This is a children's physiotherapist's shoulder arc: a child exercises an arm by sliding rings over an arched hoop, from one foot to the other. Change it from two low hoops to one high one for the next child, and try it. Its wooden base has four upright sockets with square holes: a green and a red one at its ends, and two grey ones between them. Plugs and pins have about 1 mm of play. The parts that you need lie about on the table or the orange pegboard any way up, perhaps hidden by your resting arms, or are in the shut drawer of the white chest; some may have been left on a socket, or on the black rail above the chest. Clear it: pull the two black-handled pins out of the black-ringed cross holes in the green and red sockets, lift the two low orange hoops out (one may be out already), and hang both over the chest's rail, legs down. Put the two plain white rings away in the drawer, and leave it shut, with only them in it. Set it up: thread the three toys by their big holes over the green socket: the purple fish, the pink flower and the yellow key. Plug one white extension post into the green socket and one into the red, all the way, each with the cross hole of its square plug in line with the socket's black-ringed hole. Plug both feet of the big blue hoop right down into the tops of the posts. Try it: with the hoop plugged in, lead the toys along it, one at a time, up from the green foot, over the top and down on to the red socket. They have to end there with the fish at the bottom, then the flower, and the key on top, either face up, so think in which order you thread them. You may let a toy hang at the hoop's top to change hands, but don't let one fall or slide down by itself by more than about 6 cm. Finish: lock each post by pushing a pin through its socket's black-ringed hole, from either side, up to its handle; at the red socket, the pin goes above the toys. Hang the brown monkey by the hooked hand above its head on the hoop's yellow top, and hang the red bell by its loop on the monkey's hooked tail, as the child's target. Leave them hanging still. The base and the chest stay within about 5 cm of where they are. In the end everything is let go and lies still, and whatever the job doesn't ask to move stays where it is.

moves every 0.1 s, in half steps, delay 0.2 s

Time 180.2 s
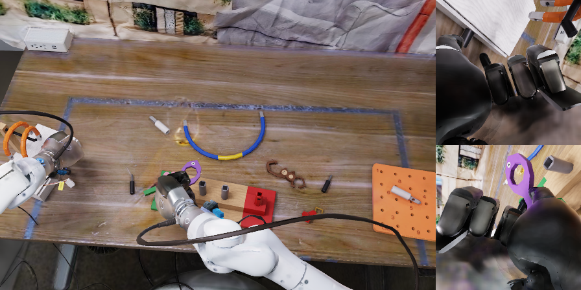C558 R479741371528571565588508453010e569716282 L395757395454587520539500592033e370684274

R456506504492516501493
R467508509492518499493
R460506505490516501493
R470506504492514501493
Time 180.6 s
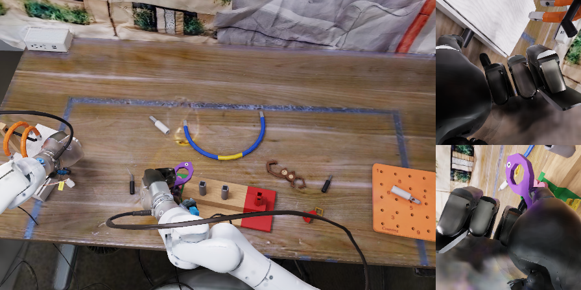C558 R469742373536575555580505441010e554718285 L395757395454587520539500592033e370684274

R482504505496508500493
R484504503496506500493
R486502505496508500493e457500489
R484500505496508500493e451500486
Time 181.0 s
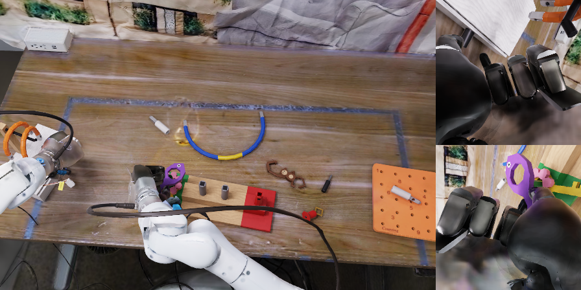C558 R465743373539578549576503435010e544718285 L395757395454587520539500592033e370684274

R486506501494508500493
R488508503494508498493
R490504503496508500493
R494500502e477498492
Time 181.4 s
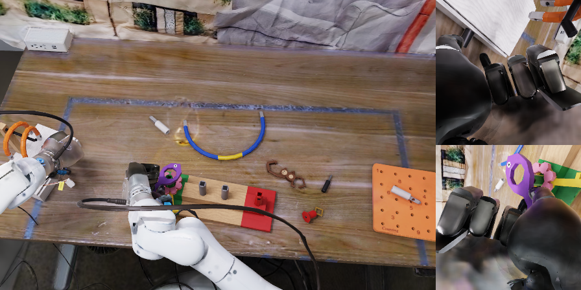C558 R462743374542579545573501431010e537718284 L395757395454587520539500592033e370684274

Re487500491
R502504500
R504502502
R502502502
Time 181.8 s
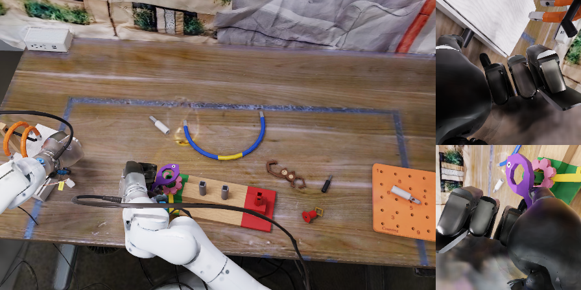C558 R461743374543579544571501430010e534717283 L395757395454587520539500592033e370684274

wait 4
R502512502
R502522500498500498493
R502532500
R502530500
R502528498e499506482
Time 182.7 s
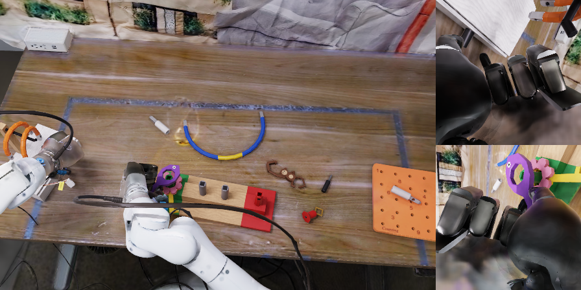C558 R461746374543579543571500430010e534718283 L395757395454587520539500592033e370684274

R502522498e496506480
R500516496
R502512500
R502514502
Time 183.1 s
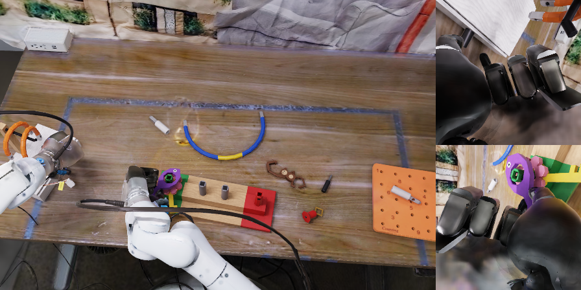C558 R461751374543579543571499430010e534718281 L395757395454587520539500592033e370684274

R504516502
R504518500
R502512500500500500517
R502506500500500500517
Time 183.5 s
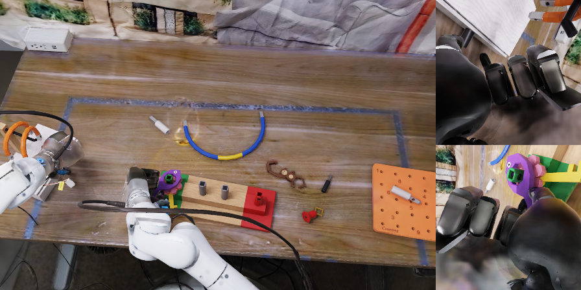C558 R461753375543579543571500430010e534719280 L395757395454587520539500592033e370684274

R502502498500500500512
R500500498
R500500498
R500500500
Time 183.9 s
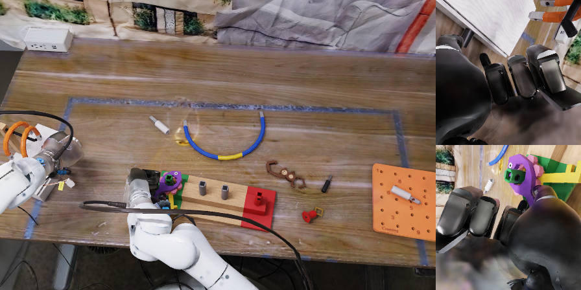C558 R461754375543579543571500430020e535719280 L395757395454587520539500592033e370684274

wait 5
R500480500
R500460500
R514438503500504504500
R533430505500508506500
R555444508501512508500
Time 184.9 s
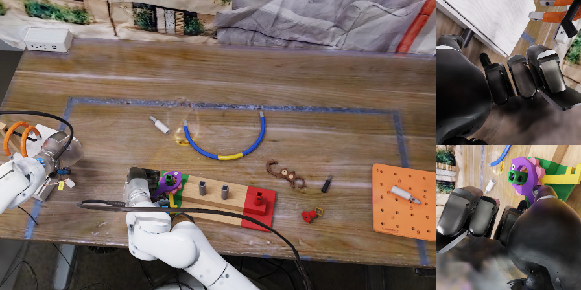C558 R462748374543580542571499429020e535719280 L395757395454587520539500592033e370684274

R565460507501514510500
R573474504499516508500e505512465
R573478504499516508506e497512462
R572480502499518510506
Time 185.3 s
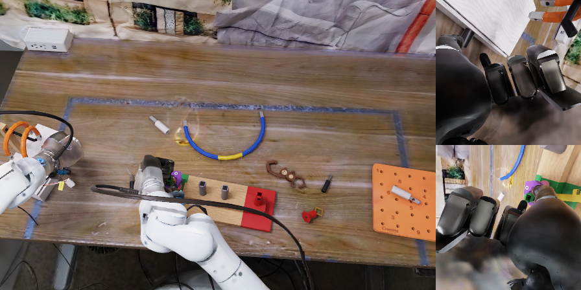C558 R474739375543582539564503424020e536720278 L395757395454587520539500592033e370684274

R578480502499518510500
R552486502498512506500
R554488504498512504500e490504475
R562488501498514506500e487504469
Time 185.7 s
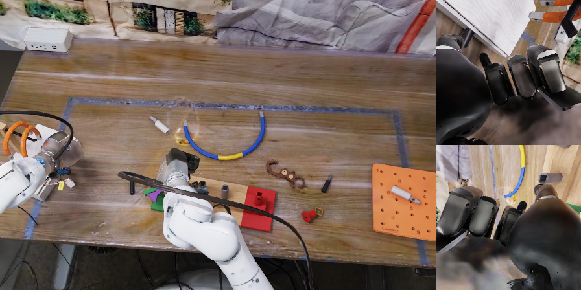C558 R486735376542584534556506417025e537721273 L395757395454587520539500592033e370684274

R576488502499518510500
R552494502499512508500
R554498502498512506505
R566500501499514508505e496504476
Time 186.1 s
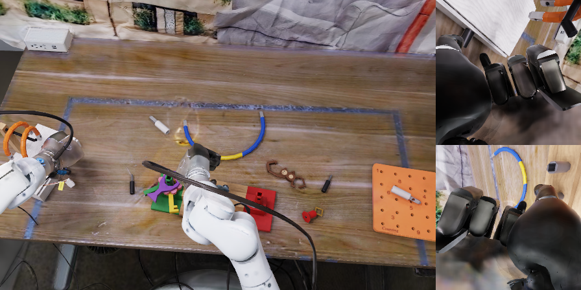C558 R497733376540587530548508413025e536722269 L395757395454587520539500592033e370684274

R583500503499518508500e494504472
R556500501498514506500
R554500502498512506500
R562500501499514508500
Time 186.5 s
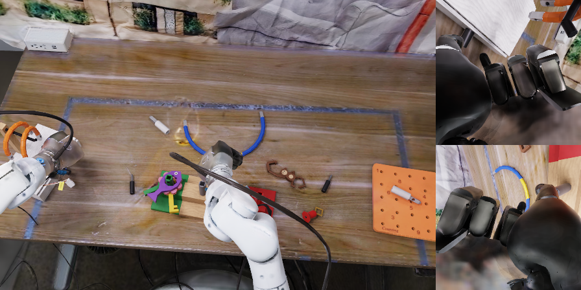C558 R509733376539589525539509408029e537723265 L395757395454587520539500592033e370684274

R583500503501518508500
R556502501500512506500
R558502501498514506505e497500492
R566502501499516508505e496500494
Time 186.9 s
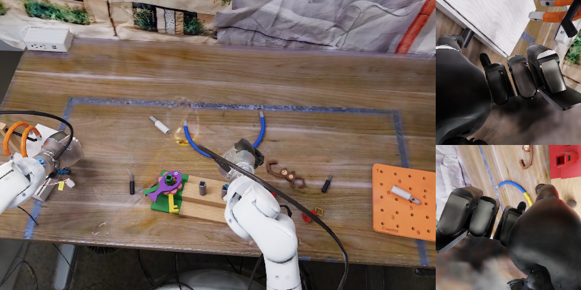C558 R521732377536590522531511405029e538723264 L395757395454587520539500592033e370684274

R580500502499518508500
R556502499498512504500
R556502501500512506500
R564502503501514508500
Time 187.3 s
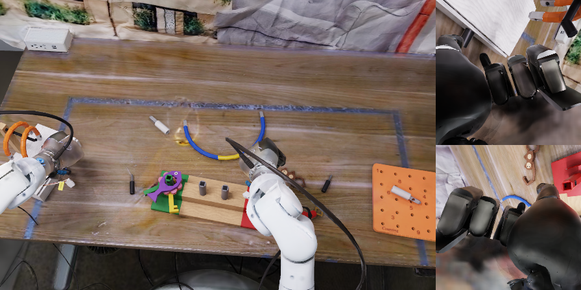C558 R532733377534592518521511403033e538723263 L395757395454587520539500592033e370684274

R584502501499520508500
R556502501498514506500
R554502504500512506500
R562506503499514508500
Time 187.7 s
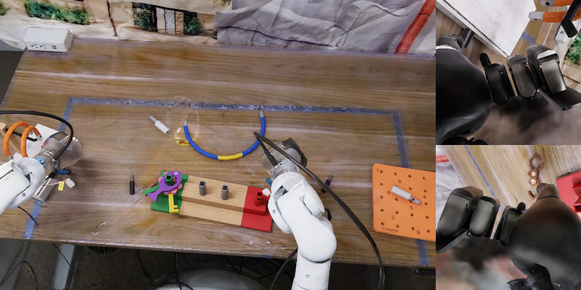C558 R544733377531594514511511401033e540724263 L395757395454587520539500592033e370684274

R583510503499518508500e531502506
R556508501498512506500e526502504
R560510501498512504500
R564510503498514506500
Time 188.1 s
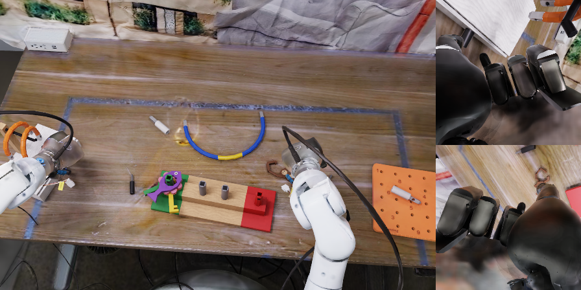C558 R555735378527596511502511401033e543724264 L395757395454587520539500592033e370684274

R582514501499520508500
R556510501500514506500
R556510501500512506500e524500502
R562512503499514508500e531500508
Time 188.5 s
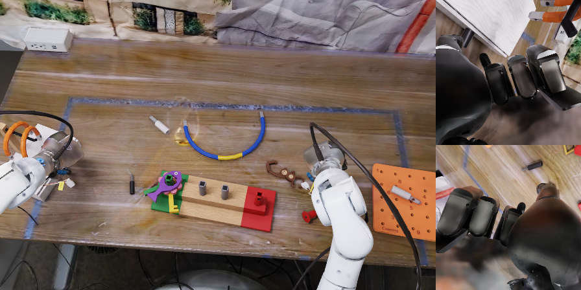C558 R567737378523597509492511401033e546724266 L395757395454587520539500592033e370684274

R584514501498518506500
R556508501498512504500
R554508500498512506500
R562512503499514508500
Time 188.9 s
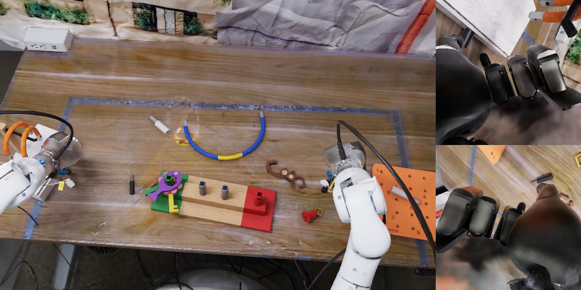C558 R578739378520598506483510402033e550724267 L395757395454587520539500592033e370684274

R582516501499518508500
R554510502500512506500
R554512502500512506500
R560518503498514506500
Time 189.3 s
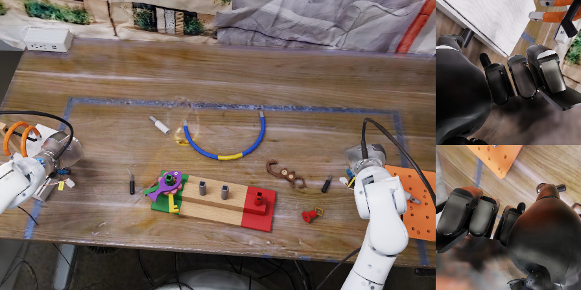C558 R590741379515599504474508404033e554723269 L395757395454587520539500592033e370684274

R578524500499518508500
R550516500500510506500
R550520500498510506500
R558526503498512506500
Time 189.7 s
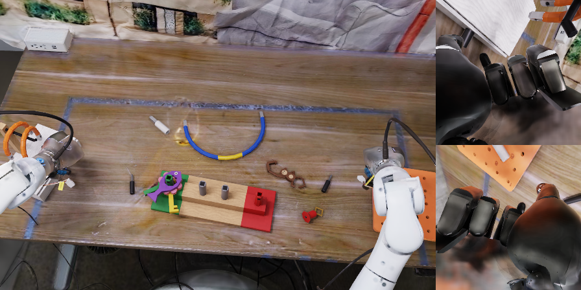C558 R600745379511599503466506406033e557722272 L395757395454587520539500592033e370684274

R572532502499516508500
R548522498498512506500
R548522498498512506500e524494504
R552522502500512506500e528494504
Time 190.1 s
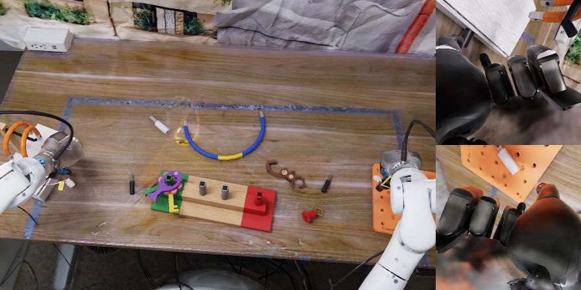C558 R611750379507600501458503409033e560722274 L395757395454587520539500592033e370684274

R556526499498512506500
R544522500498510506500
R528512502500506504500
R524508500500504502500
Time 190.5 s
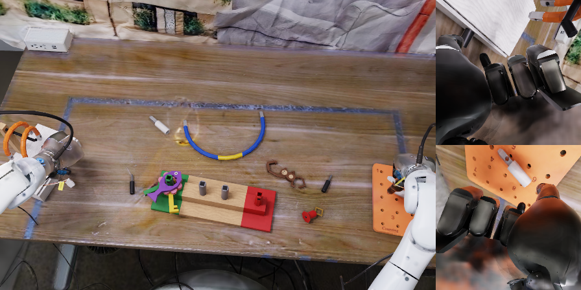C558 R620754380503600500452501412033e564720275 L395757395454587520539500592033e370684274

R524508500500504502500
R522508500500506502500
R518508501
R516506501500504502500
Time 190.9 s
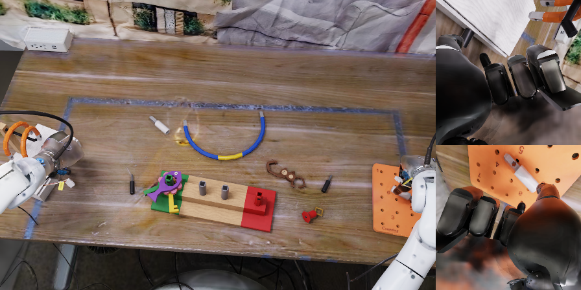C558 R624756380501600500449501414033e566720276 L395757395454587520539500592033e370684274

R518506501
R518506501500504502500
R516506499
R510502499
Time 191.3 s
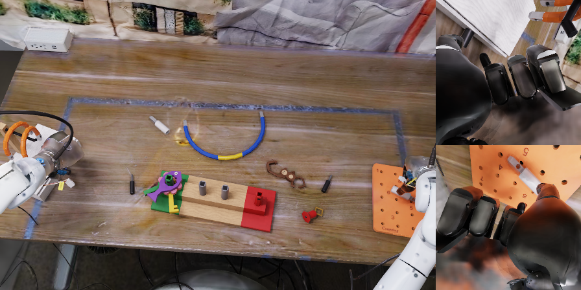C558 R626758380500600500447500415033e567719277 L395757395454587520539500592033e370684274

R506500500
hold
hold
hold
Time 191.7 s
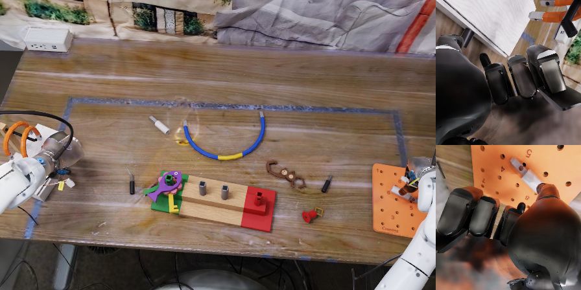C558 R627758380500600500447500415033e568719277 L395757395454587520539500592033e370684274

R502506500
R502512500
R502516498
R500518496
R500514496
R500516496
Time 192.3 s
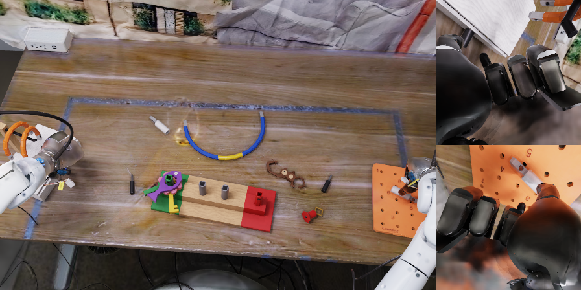C558 R628760380500600500447501415033e568719277 L395757395454587520539500592033e370684274

R500516498
R498520496
R498520498
R498520498
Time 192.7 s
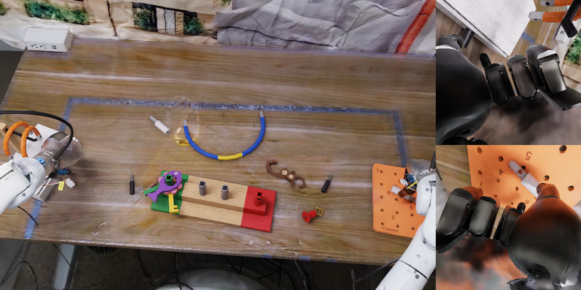C558 R628762380500600501447501415033e567719276 L395757395454587520539500592033e370684274

R496520498
R496514498
R496514498
R496516498
